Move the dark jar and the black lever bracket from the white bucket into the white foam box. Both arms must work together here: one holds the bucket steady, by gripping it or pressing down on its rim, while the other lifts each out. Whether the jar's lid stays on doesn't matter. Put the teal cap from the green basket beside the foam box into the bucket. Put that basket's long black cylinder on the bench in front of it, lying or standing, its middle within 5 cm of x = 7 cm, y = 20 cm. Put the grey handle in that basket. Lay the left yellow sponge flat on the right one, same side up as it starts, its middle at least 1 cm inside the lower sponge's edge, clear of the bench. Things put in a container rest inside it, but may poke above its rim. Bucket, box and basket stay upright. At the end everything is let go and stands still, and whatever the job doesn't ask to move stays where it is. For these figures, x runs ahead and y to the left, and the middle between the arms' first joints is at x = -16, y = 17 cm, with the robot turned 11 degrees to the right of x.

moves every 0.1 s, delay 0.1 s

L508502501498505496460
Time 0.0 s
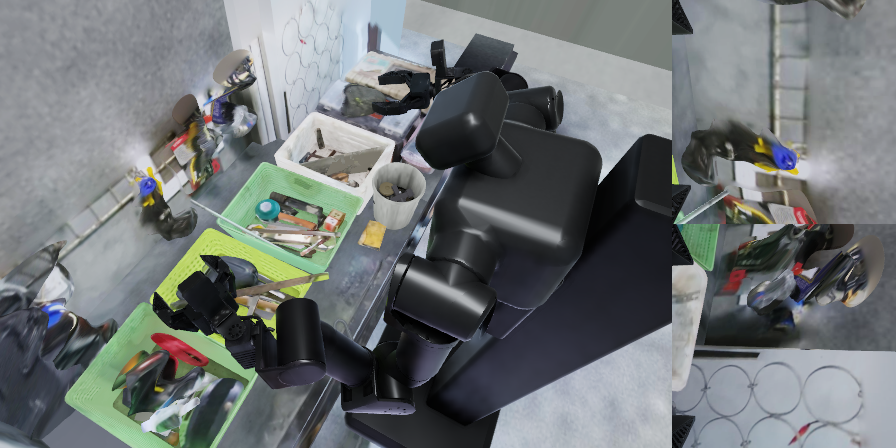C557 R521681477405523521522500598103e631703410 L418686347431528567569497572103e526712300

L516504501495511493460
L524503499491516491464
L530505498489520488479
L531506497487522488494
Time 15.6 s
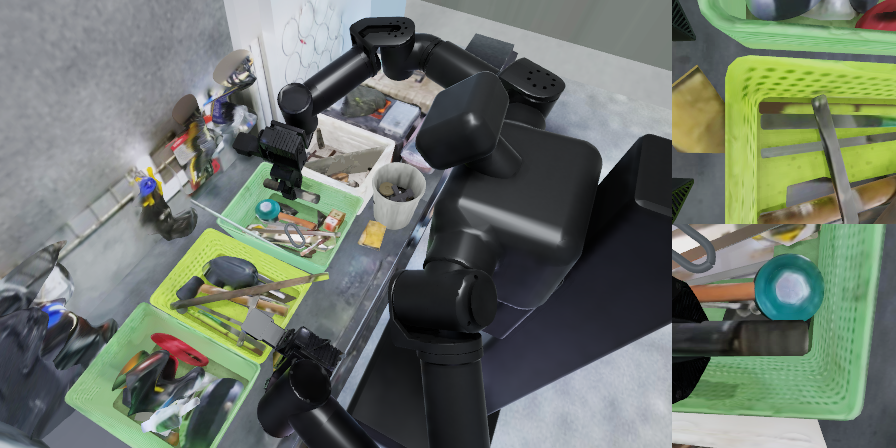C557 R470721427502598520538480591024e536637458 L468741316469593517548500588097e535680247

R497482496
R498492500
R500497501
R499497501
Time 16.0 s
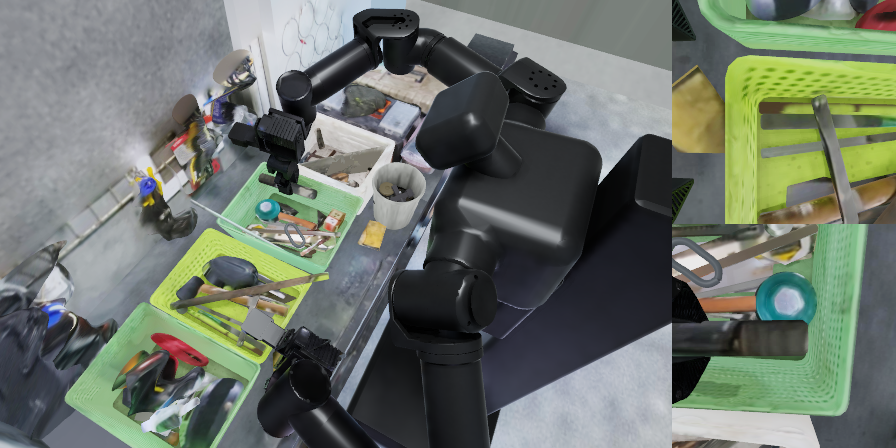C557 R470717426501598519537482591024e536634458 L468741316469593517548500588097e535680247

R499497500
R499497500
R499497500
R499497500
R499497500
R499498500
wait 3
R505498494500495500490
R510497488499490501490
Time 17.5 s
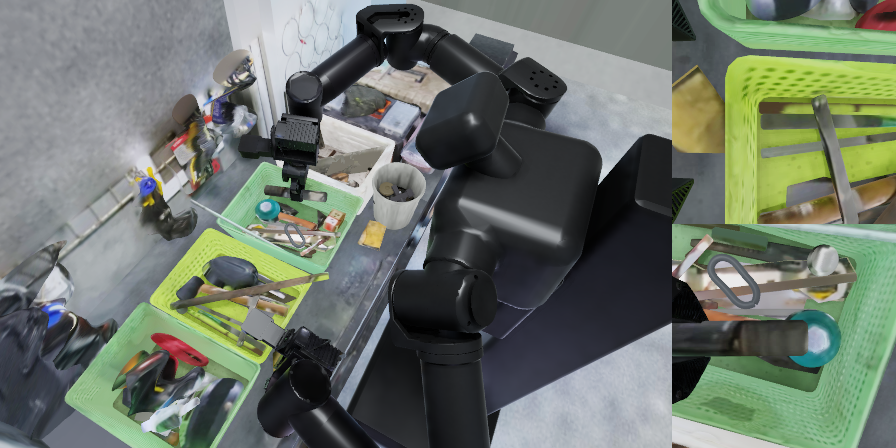C557 R479715414494599513506487599024e538632460 L468741316469593517548500588097e535680247

R533492462497467500490
R535495458496467499490
R537498455496467498490
R539500453496467498490
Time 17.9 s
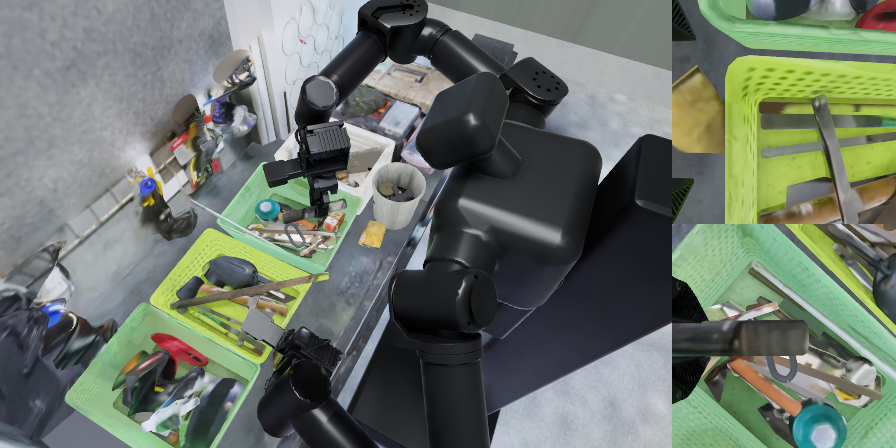C557 R492712398490599505460492591024e537629458 L468741316469593517548500588097e535680247

R541503452496467497490
R541504451496467497490
R536511456497472497490
R533518462497476497490
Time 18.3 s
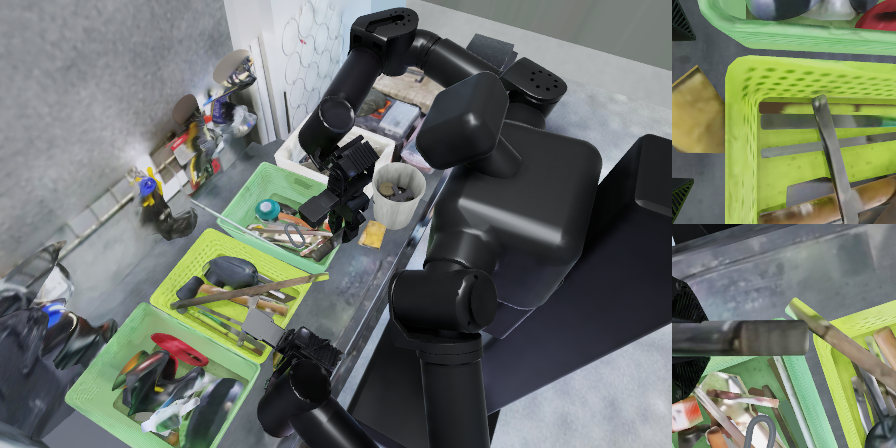C557 R507714379493600497424497565024e532635451 L468741316469593517548500588097e535680247

R523538475498484497490
R516554484498490497490
R512558492499496497490
R511555495499499497490e504537495
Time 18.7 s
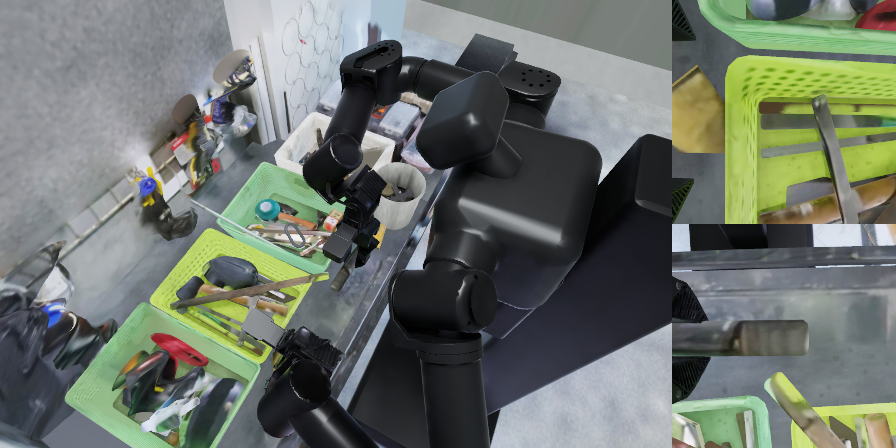C557 R511732373494600494414498551024e529648446 L468741316469593517548500588097e535680247

R508543497e503522496
R506531500
R504523499
R505520499
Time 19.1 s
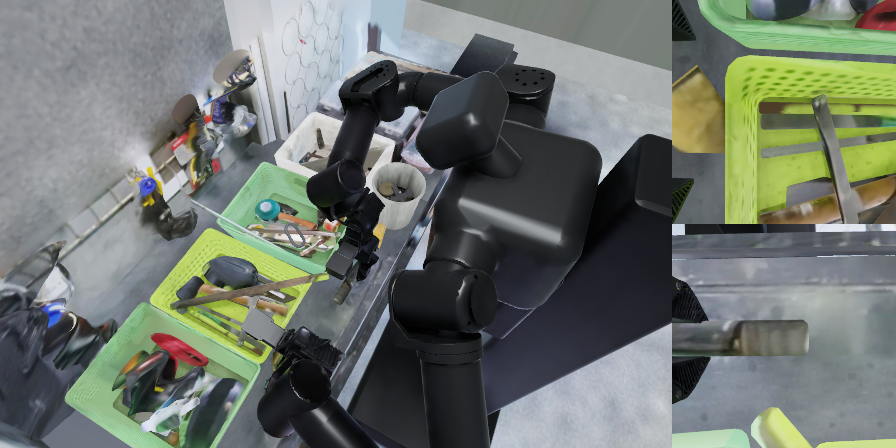C557 R512746372495600494414499551024e530657444 L468741316469593517548500588097e535680247

R505512499500500498522
R505505499500500498522e499498499
R503501500500500499519e498495500
R502501502501499500507
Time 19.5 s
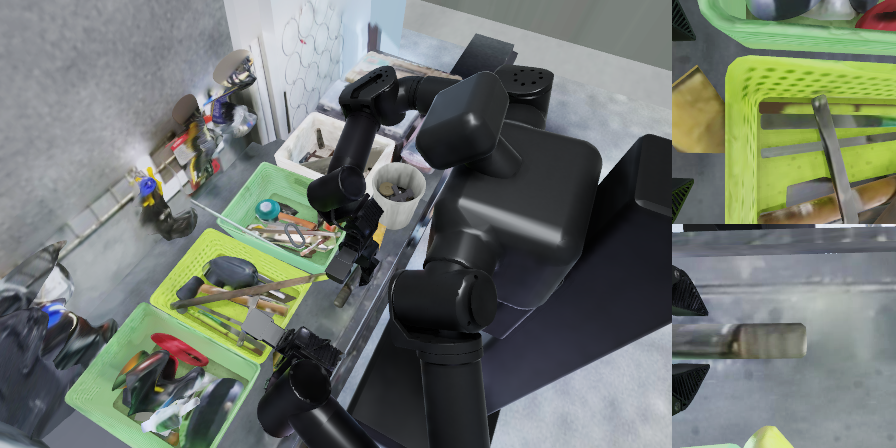C557 R512749372496600494414500552043e530659444 L468741316469593517548500588097e535680247

R503501500
R503501500
R502502501
R502502501
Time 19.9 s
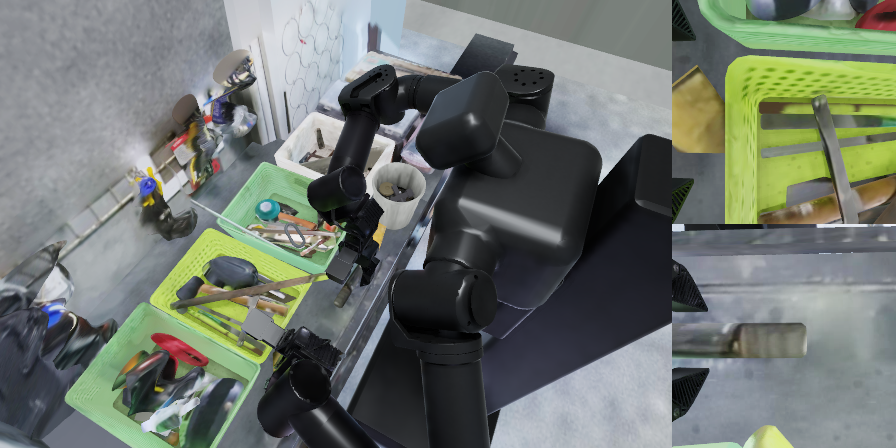C557 R513749372496600494414499551044e530659444 L468741316469593517548500588097e535680247

R503502501
R503502501
R503501500
R503501500
R503502501
R502502501
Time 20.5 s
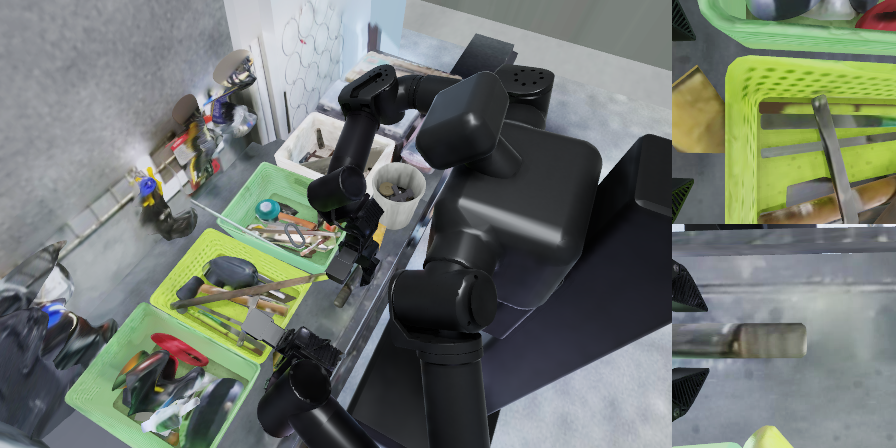C557 R513749372496600494414499551044e530657444 L468741316469593517548500588097e534679247

R502502501
R502502501
R503502501
R503502501
R502501500
R502501500
R502501500
R503488501 L498508502499501498500
R503475502 L496516504497502495500
R498460505500506501500 L494519504497502496500e474491498
R498453507500511501500 L493517504498501497500e480494499
R497447511500517501500 L496516502
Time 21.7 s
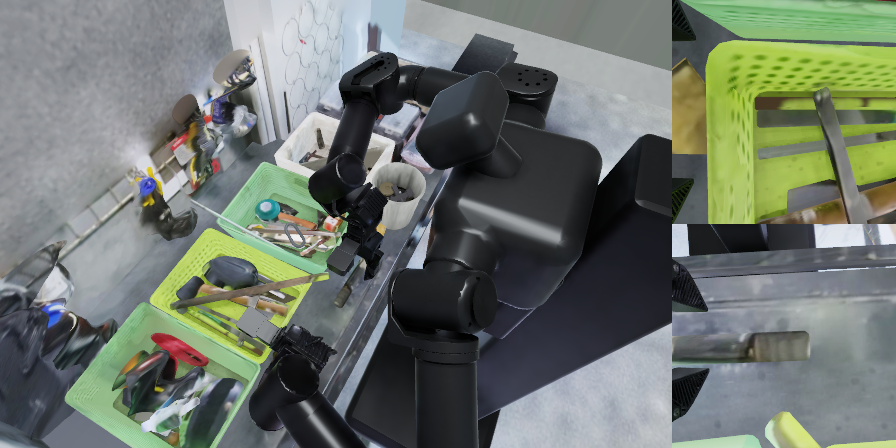C557 R515735373498600494418502558044e530648448 L467748317474595515550500587097e528678247

R498442513500522500500 L496514501
R503446524500527500500 L498508501
R507452532500530501500 L499504501
R516468544500532500534 L499502500500500500460
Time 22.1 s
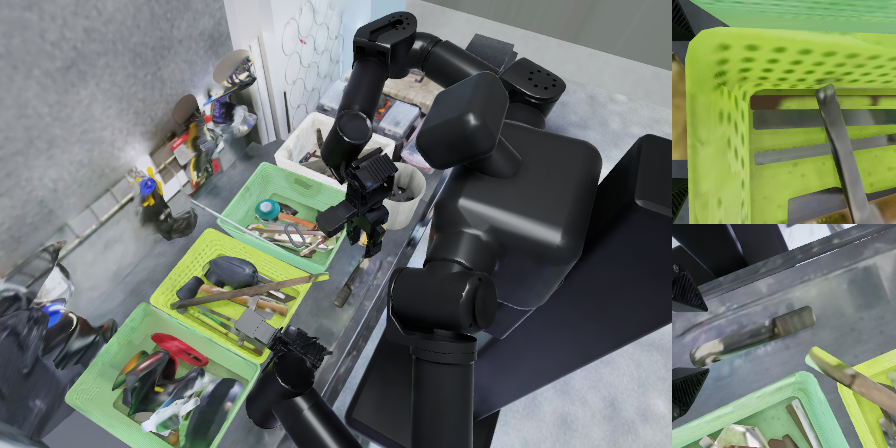C557 R517713380497600494447504584044e540633460 L465752318475596515550500586097e526678248

R522481551500532500534 L499501500500500500460
R528489555499532499525 L500501500500500500460
R529491555498532499509 L500501500500500500460
R529492555498532500500e590499532 L501501500500500500460e499496498
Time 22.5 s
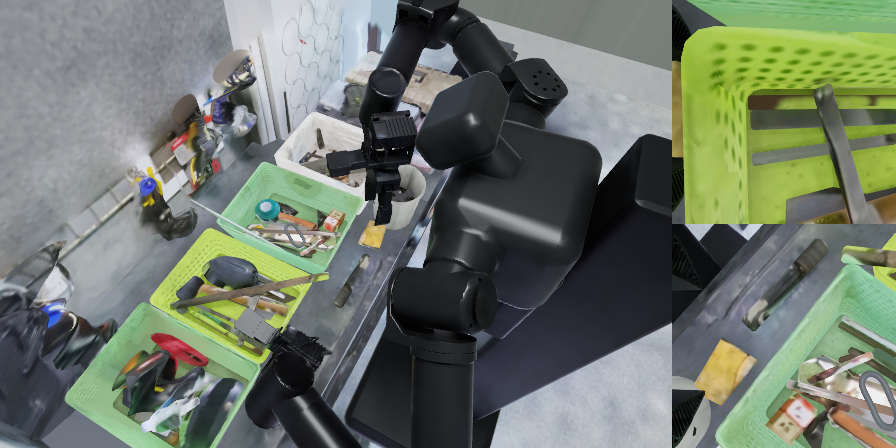C557 R527707402495600494491505599077e568629478 L465752318475596515550500586073e526678248

R529492554499532500500e594503521 L501501500500500500460e499496497
R527492552499531500500 L505489498500500500460
R525492548498530500500 L507477497
R521493540498525500500 L514465494
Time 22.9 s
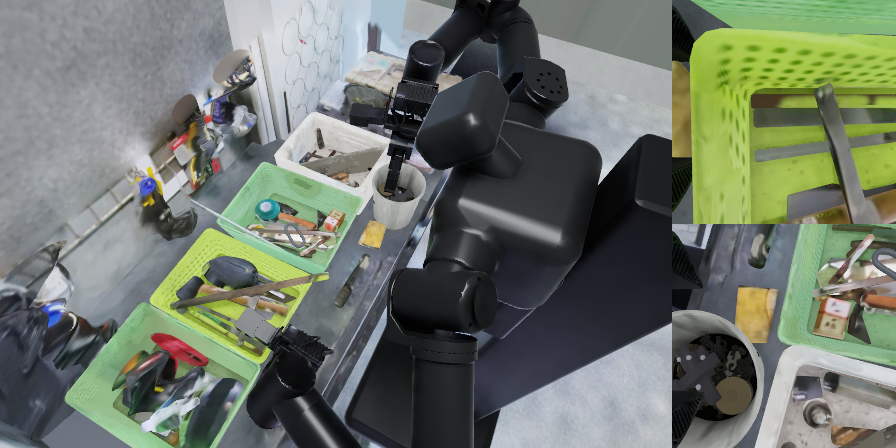C557 R538703423493600495534507594077e601632483 L467747318475596515550499587073e527676246

R517495533498520500500 L522459492
R513497523499514500500 L521466492
R510498517499511500500 L516475493
R505498508499506500500 L509488495
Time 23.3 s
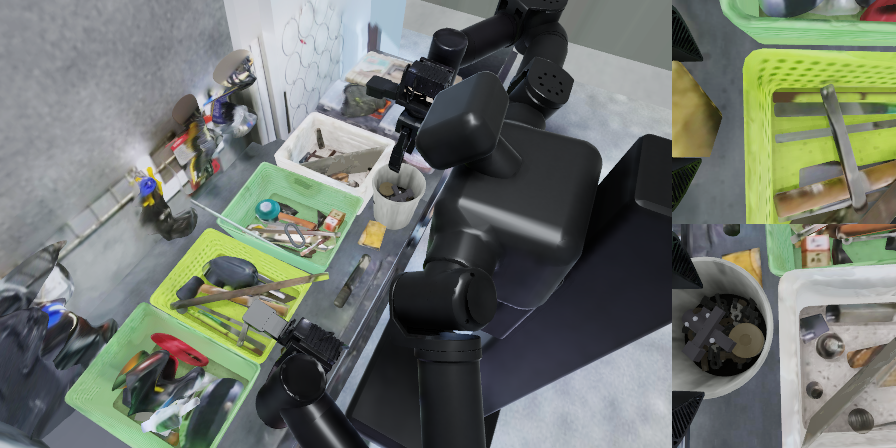C557 R544702434492600495554508583077e621637480 L474733315474595515550500587073e530671243

R501499502 L503497498e501493497
Le498495498
hold
hold
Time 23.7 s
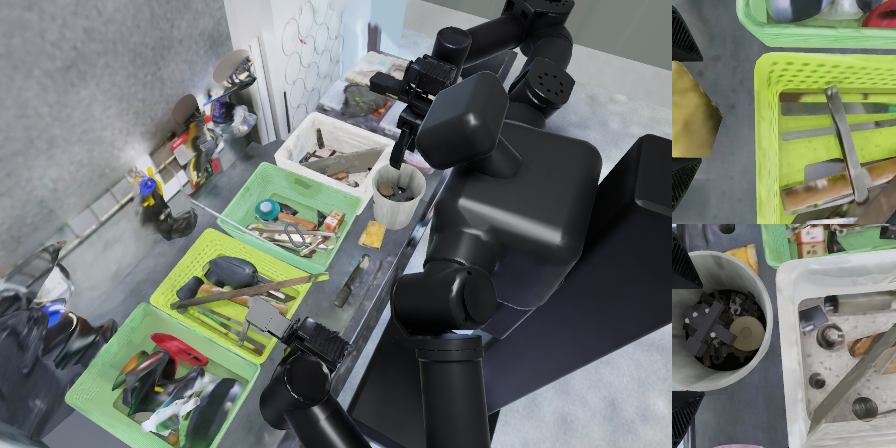C557 R544702434492600495556509582077e623638479 L475732315475596515550500587073e531669242

hold
hold
R500500500500499500460 L506497508500505500490
R500500500500499500460 L513495517500510500490
R500500501500500500461 L523491531500516499490
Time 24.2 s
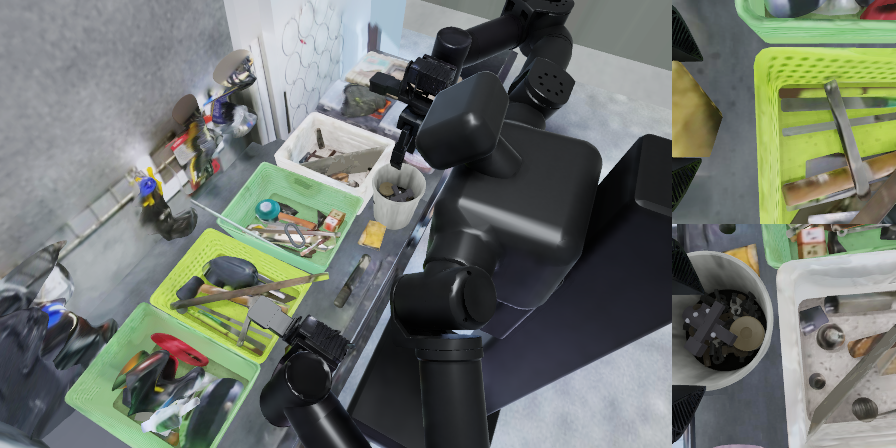C557 R544702434492600495555509583050e623638479 L477731318475595516555500583073e527666242

R500500501500500500479 L528488539499521499490e458478500
R500500501500500500491 L533485546499526500490
L538484550499529500490
L539485552499527500490
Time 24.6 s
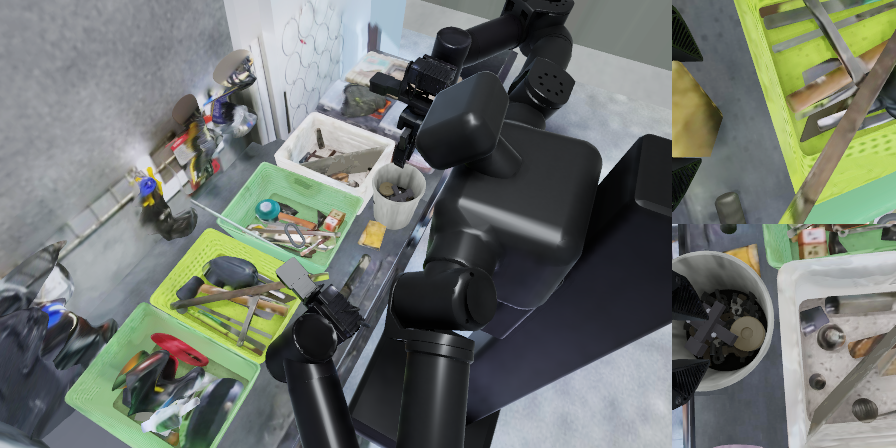C557 R544702434492600495555509583031e623638479 L491725337484596524579498561073e507652248

L537487551498525501490
L535492548496522502490
L539497551496520502490e432428615
L544503556497516500490e449465620
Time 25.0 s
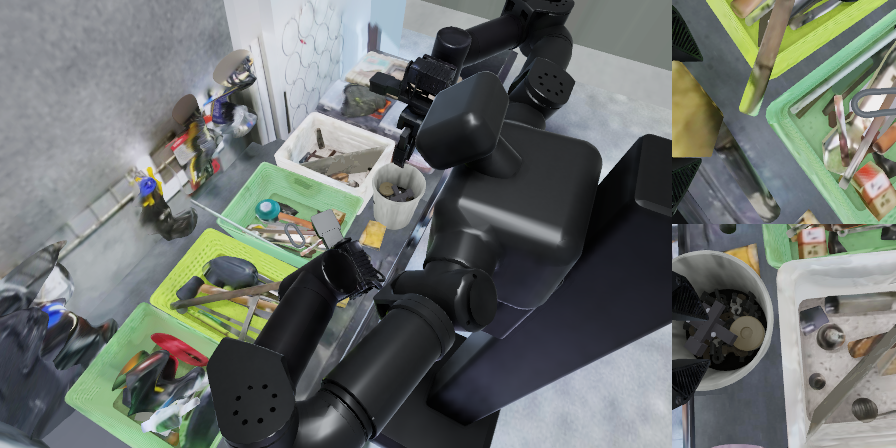C557 R544702434492600495555509583031e623638479 L503720360488595528592500539073e478622275

L544506555498511499490
L537508556499506500490
L536509558500504500490
L533516557
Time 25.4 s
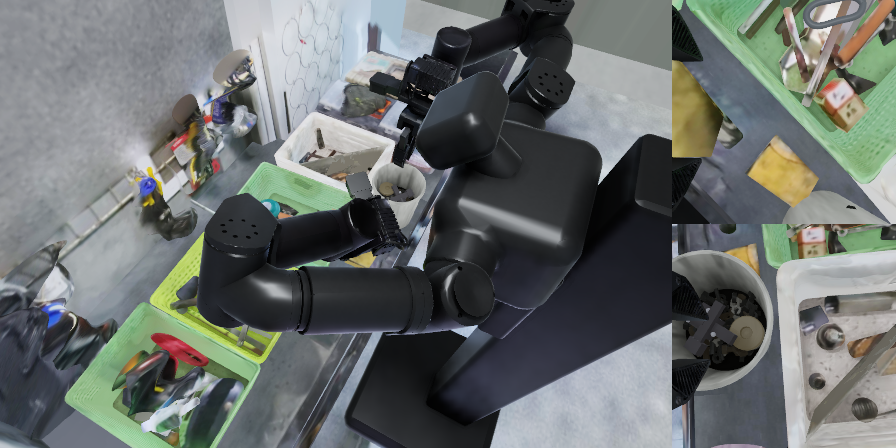C557 R544702434492600495555509583031e623638479 L518722383491596528595500531073e468618316

L530523556
L519538542
L508550529e505551533
L501547514e500551514
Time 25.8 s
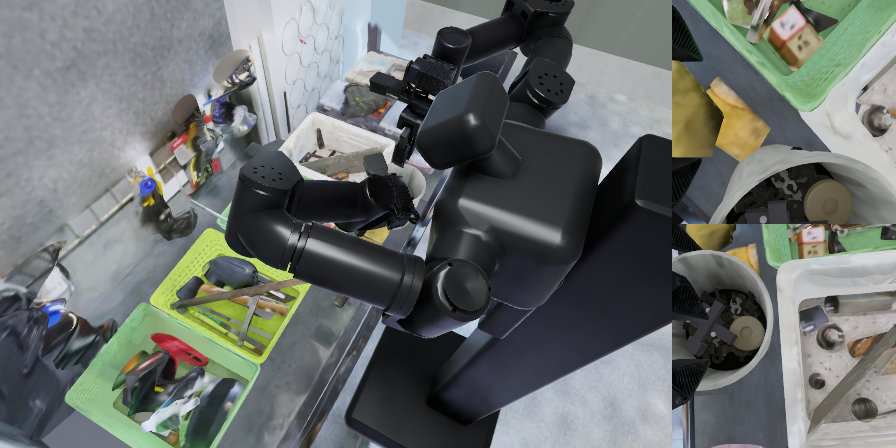C557 R544702434492600495555509583031e623638479 L525735402491595530596501528073e470628339

L501540507
L500528505
L498521504e500527498
L498511502500499500514e499521494
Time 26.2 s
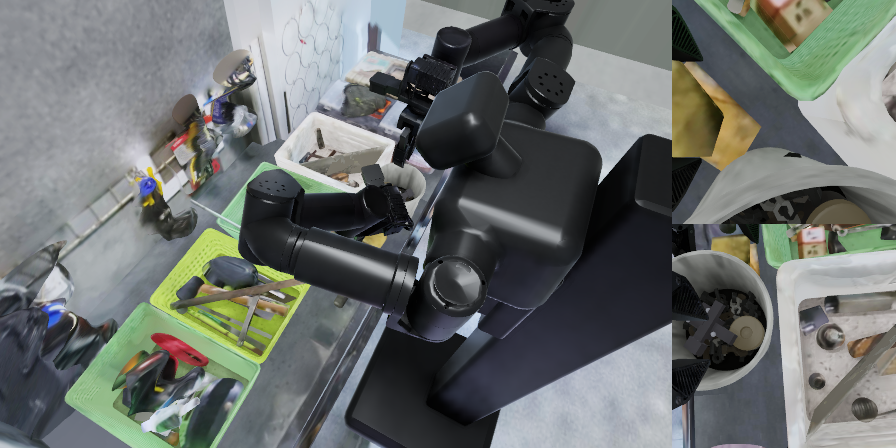C557 R544702434492600495555509583031e623638479 L526746405491596528596500528073e471640343

L500505499500498499511
L499501500500499500509
hold
hold
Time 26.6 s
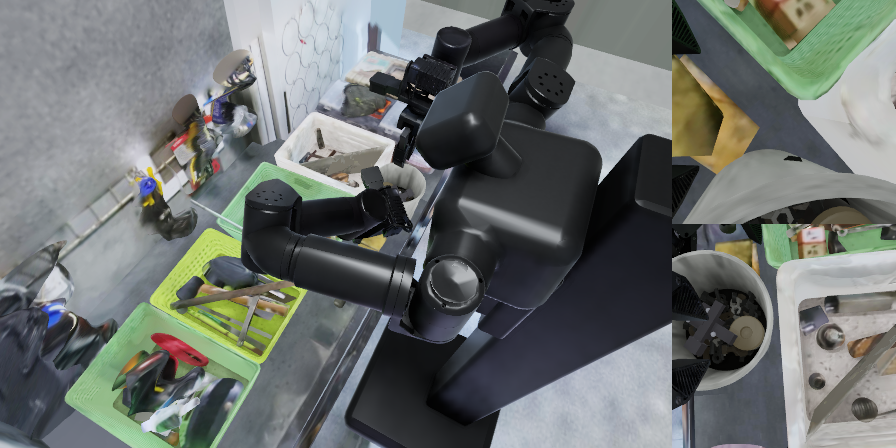C557 R544702434492600495555509583031e623638479 L526748405492596528596500529083e470644341

L498500500
L498500500
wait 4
L500487496
L502474492
L505457489
L505447486e492481478
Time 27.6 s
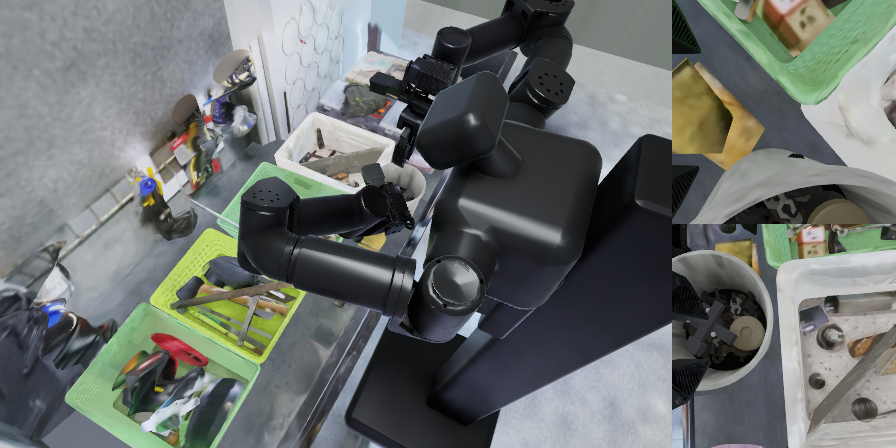C557 R544702434492600495555509583031e623638479 L526739401492596527595500530083e469640338

L508446491506511503477e493478478
L513451496510519504477
L515461500513525505460
L515470504515528505468
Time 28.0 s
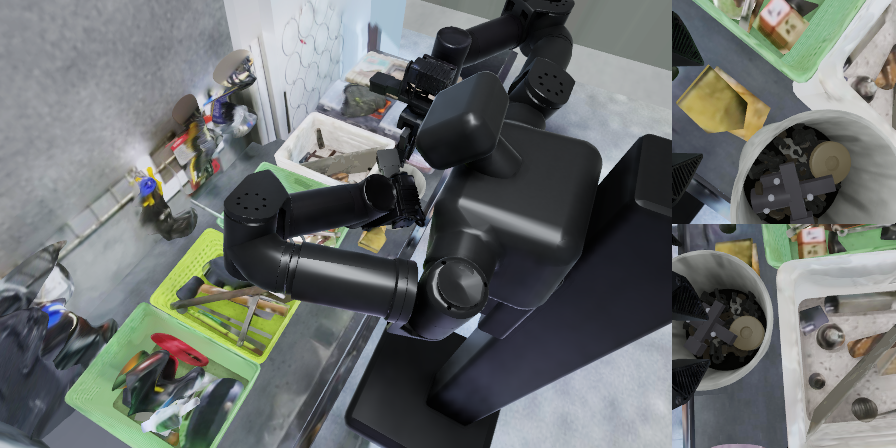C557 R544702434492600495555509583031e623638479 L532719399495591540600502507057e466631330

L516475503516529504479
L516475504516529502491
L515476503515528499500
L514475504516528497500
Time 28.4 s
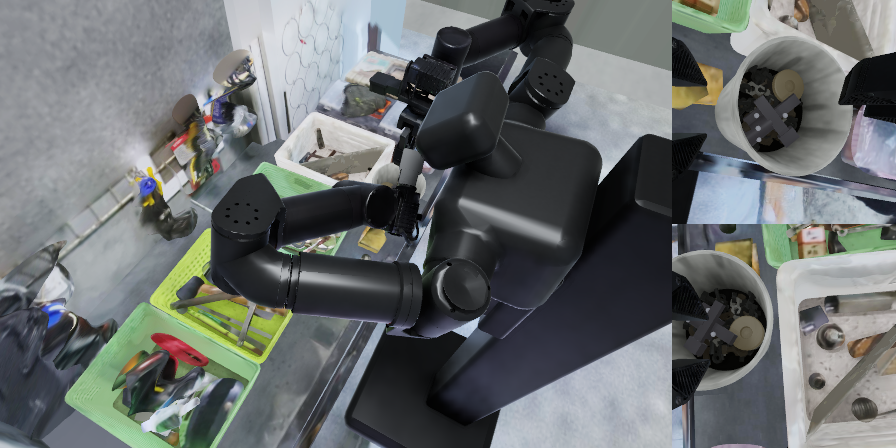C557 R544702434492600495555509583031e623638479 L540709401517579558593507464036e465626319

L515481506515527495500
L515487509514527493500
L516498514512527491500
L515507519511525489500
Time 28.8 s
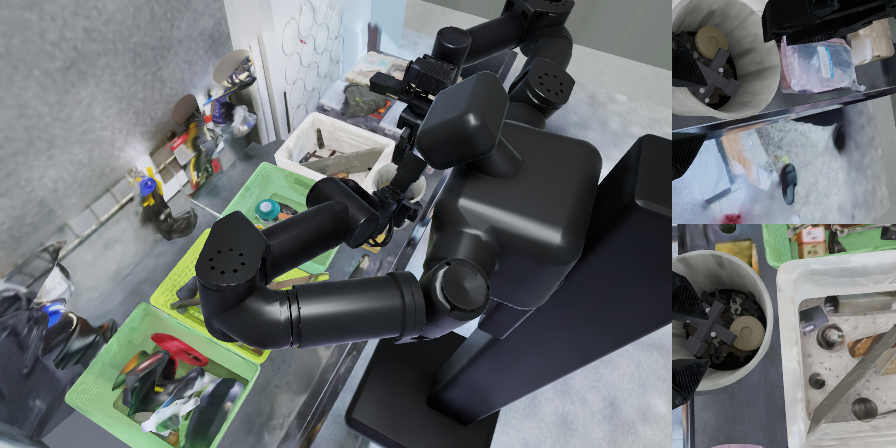C557 R544702434492600495555509583031e623638479 L547703405546565561573511433036e464630307

L514511517507522489500
L513513514504519490500
L511509512503514493500
L508508509502510495500
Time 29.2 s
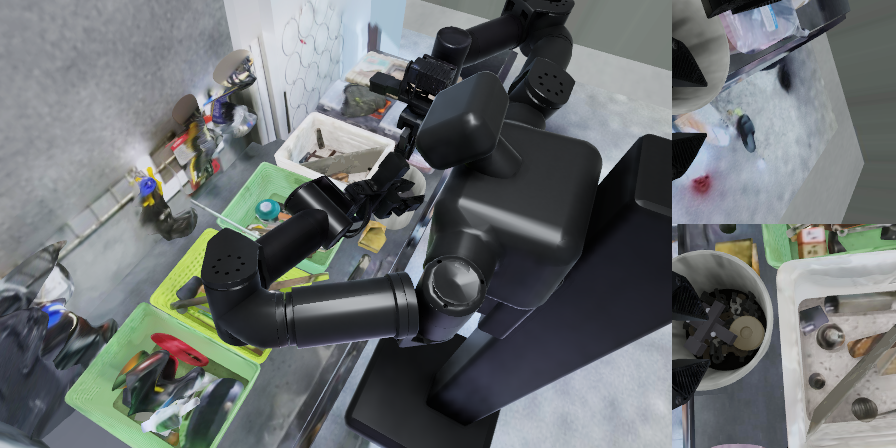C557 R544702434492600495555509583031e623638479 L553705412573549548549511414036e463642311

L506504504501505497500
L502503501
L502501499
hold
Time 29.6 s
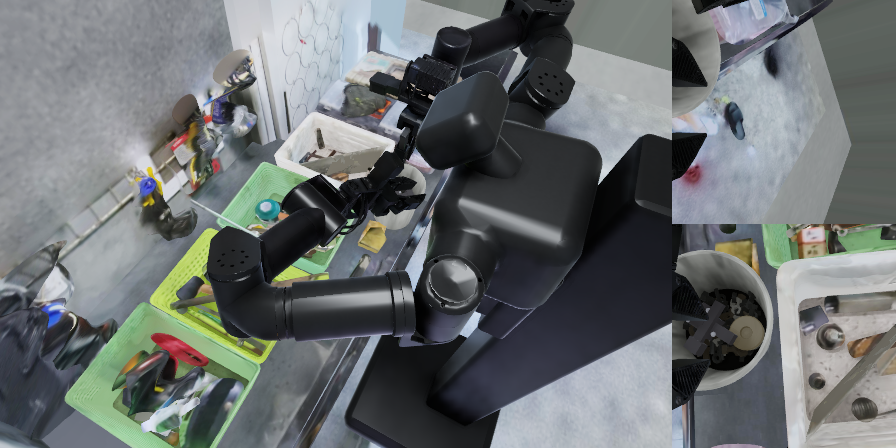C557 R544702434492600495555509583031e623638479 L554706413576547545546511412036e464646315

L501501499
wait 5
R500505498501506500500 L501510499
R499511497502512499500 L502519498
R501519492501517497500 L502521498
R501523490501521495500 L502519499
R503524488501522495500 L501511500500500500464
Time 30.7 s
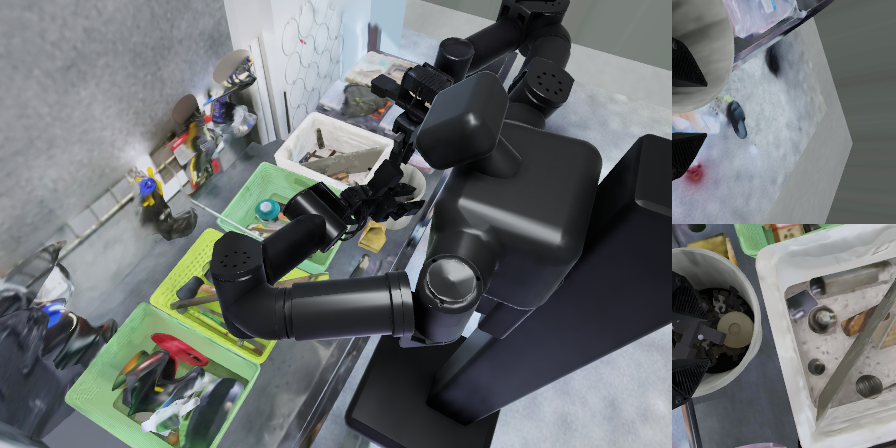C557 R542708434493600500576505565031e619638480 L554713413576547545546511412036e464649315

R503523488501520495500 L501504500500500500464
R504519489500515496500 L500500501500500500474
R504514491499510497500 L500501499499500500492
R503507493499505498500 L500501499499500500492
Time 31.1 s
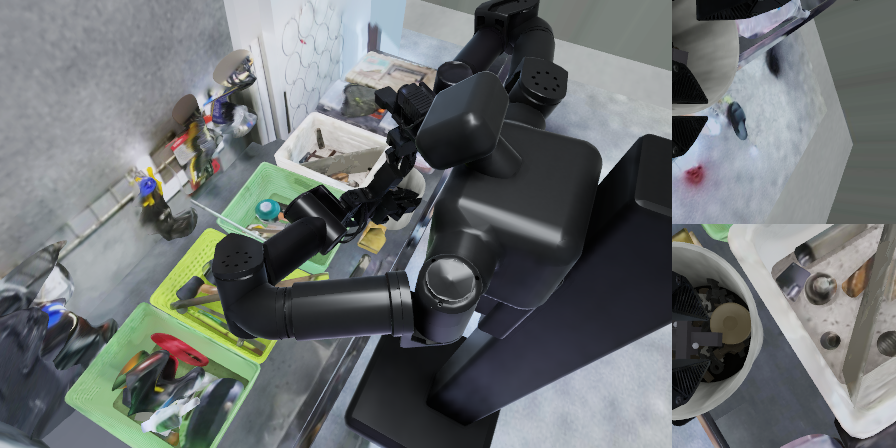C557 R543715431498600502590501545031e610638483 L554714413576547545546511412009e464650316

R502503496 L501501499500500500492
R501501498
R501501498
hold
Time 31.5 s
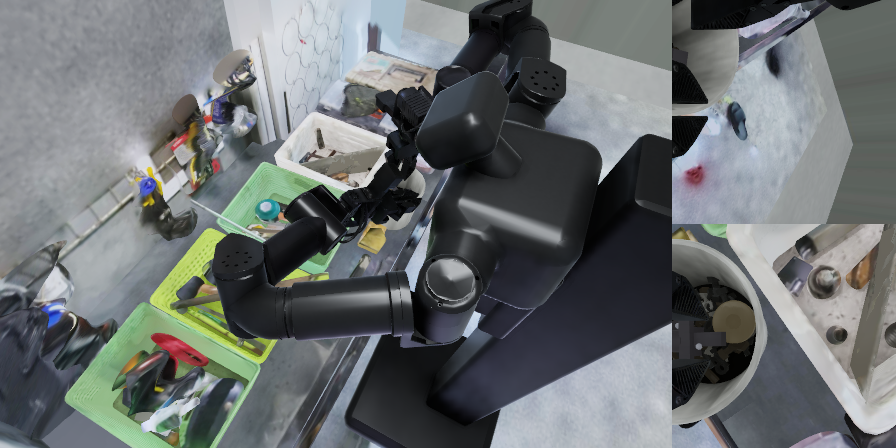C557 R543716430499600502590500544031e607639484 L554714413576547546546511412009e464650316

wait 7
R500509500501499500500
R499519499
R502522498500500499500
R502520500
R502516501
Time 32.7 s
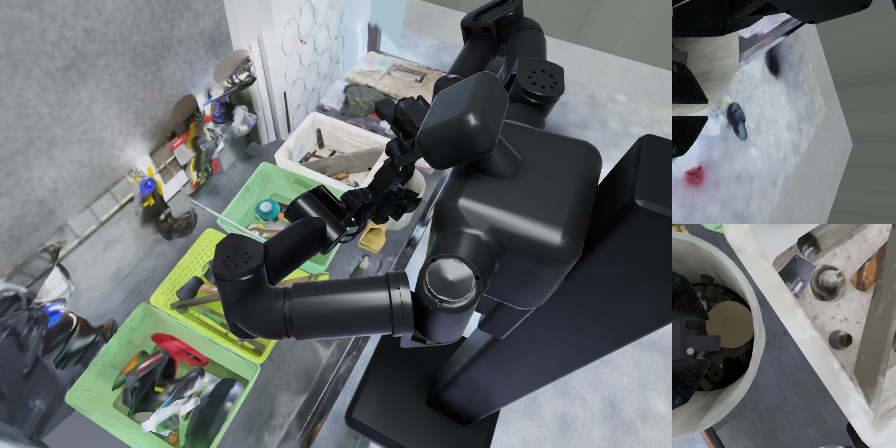C557 R542723430498600503589501545031e605641484 L554714413576547546546511412009e464650316

R502514502
R501509501
R501505501
R500502501501500500470
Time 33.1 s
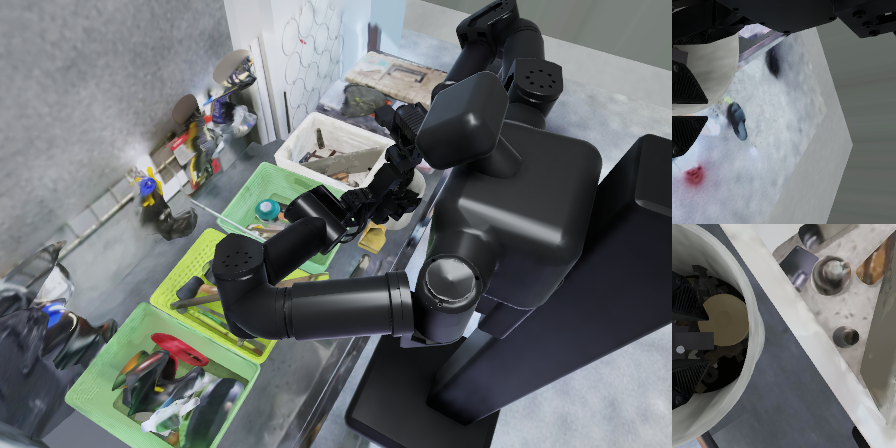C557 R543726430499600503589500545031e604642484 L554714413576547546546511412009e464650316

R500501501501500500470
R501501500500500500479
R501500501500500500487
R501500501500500500487
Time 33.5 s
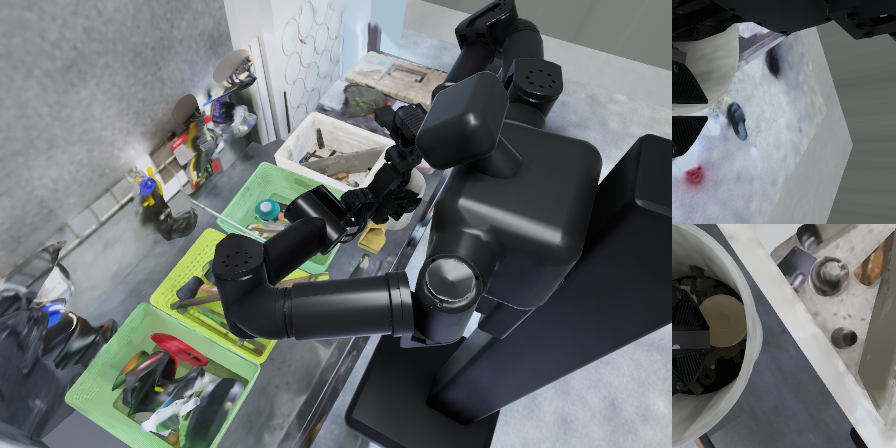C557 R543727430498600503590500545014e603642484 L554714413576547546546511412009e464650316

R501500500500500500487
R499489501500499500490
R497478502
R490467505500493501490
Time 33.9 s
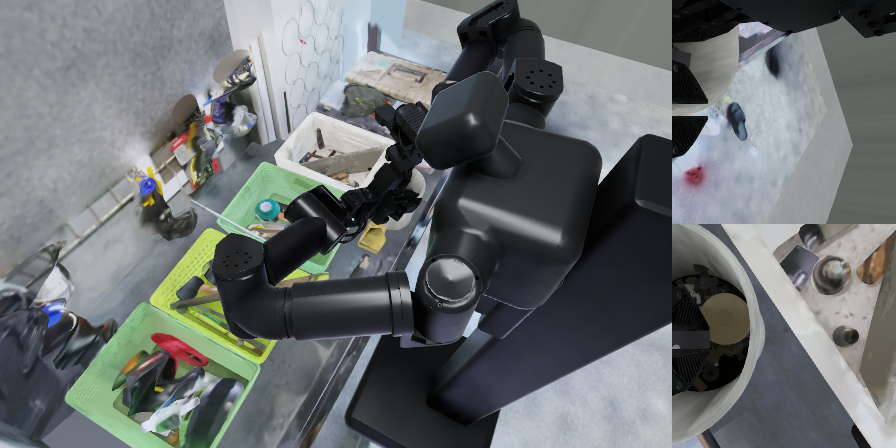C557 R543723430499600503589499545014e605640484 L554714413576547546546511412009e464650316

R486461507501488501490
R483456509502487502490
R484452507501486503490
R488460505501489503490
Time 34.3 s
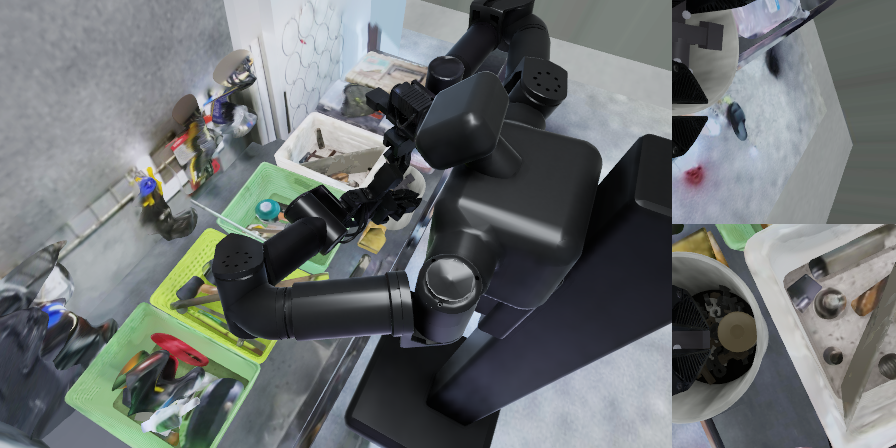C557 R540707430500600502578499563014e607636484 L554714413576546546546511412009e464650316

R490469505501493503490
R495484503501496501490
R499494501
hold
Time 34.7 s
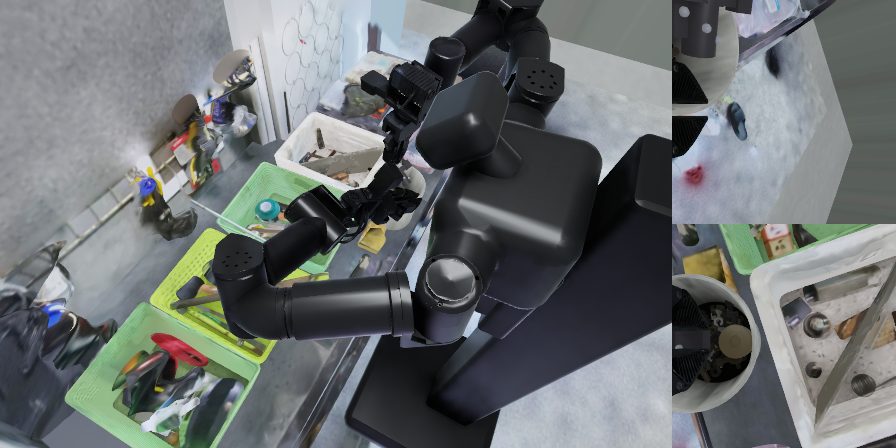C557 R538700431496600503573501568014e607636484 L554714413576546546546511412009e464650316

R500499501
R500498502
R500498501
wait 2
R490499508500504500490
R479498516500507500490
